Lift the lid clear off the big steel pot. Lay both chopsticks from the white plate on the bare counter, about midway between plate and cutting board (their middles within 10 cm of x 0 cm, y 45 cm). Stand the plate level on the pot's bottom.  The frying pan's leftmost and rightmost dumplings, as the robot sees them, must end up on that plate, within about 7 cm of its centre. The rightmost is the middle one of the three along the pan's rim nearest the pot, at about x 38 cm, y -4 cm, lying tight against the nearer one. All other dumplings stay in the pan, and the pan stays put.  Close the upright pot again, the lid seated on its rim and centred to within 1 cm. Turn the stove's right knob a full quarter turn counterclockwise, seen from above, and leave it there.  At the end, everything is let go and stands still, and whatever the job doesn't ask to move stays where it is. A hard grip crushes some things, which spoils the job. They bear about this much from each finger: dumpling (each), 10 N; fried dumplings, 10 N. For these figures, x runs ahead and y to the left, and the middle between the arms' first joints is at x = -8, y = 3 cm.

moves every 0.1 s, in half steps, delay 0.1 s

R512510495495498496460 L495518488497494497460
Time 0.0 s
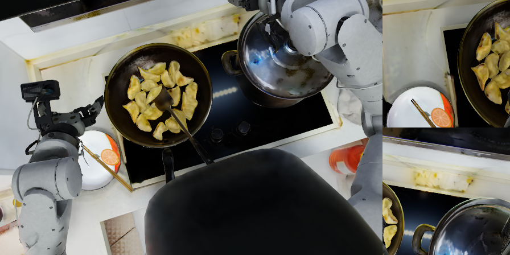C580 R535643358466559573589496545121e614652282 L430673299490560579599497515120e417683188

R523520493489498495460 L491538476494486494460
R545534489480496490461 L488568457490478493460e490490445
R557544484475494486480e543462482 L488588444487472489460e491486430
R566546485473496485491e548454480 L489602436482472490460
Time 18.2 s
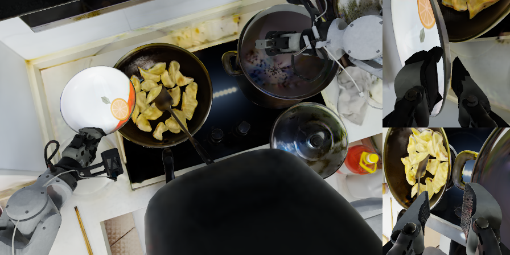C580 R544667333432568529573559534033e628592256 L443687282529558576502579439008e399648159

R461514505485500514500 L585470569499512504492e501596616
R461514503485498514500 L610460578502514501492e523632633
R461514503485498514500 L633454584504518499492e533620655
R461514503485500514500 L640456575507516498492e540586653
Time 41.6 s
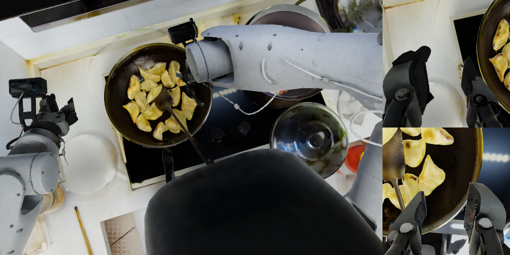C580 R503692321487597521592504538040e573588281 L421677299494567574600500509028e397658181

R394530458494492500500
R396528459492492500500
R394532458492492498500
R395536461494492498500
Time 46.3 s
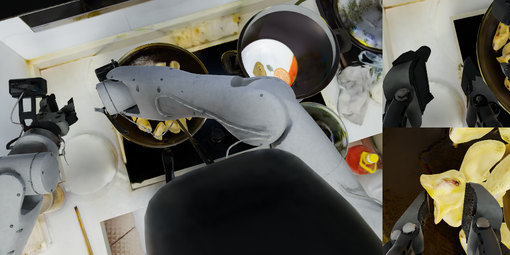C580 R456717306487598512588507547034e533622279 L421677299494567574600500509028e397658181

hold
hold
hold
hold
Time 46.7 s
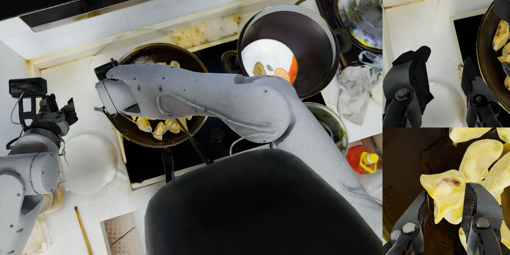C580 R456716305486598511588507547034e535621280 L421677299494567574600500509028e397658181

R513480504502502501500
R525460508506504502500
R545430518510506503500
R562414522510506503500
R580418531510506503500
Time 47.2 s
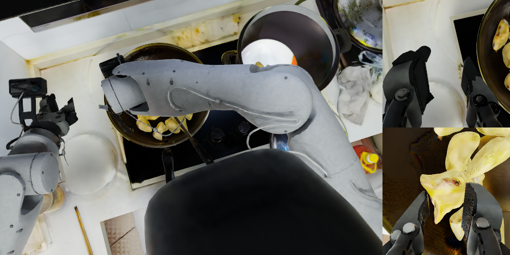C580 R462708307486598516590506544034e542614283 L421677299494567574600500509028e397658181

R592432535510504503500
R603452539508504502500e592432506
R608462538506506502500e589436496
R614466544507506498500
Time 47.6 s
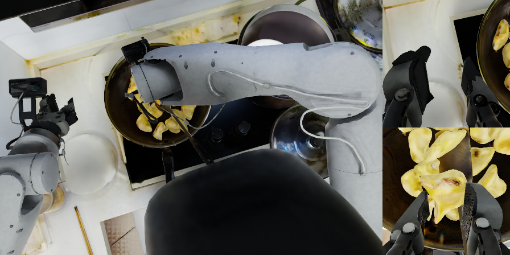C580 R480696313485597521591505542034e560602286 L421677299494567574600500509028e397658181

R613468542506506500500
R611468541506506500500
R611470541506506502500
R609468539506506502500
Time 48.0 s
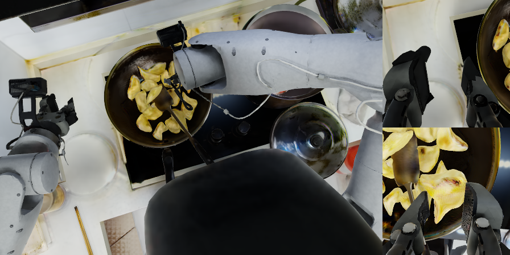C580 R502690321486596526592503539034e578594284 L421677299494567574600500509028e397658181

R612470537506506500500e584466466
R611472539506506500500e582470461
R613474540506506500500
R612480537506506502500
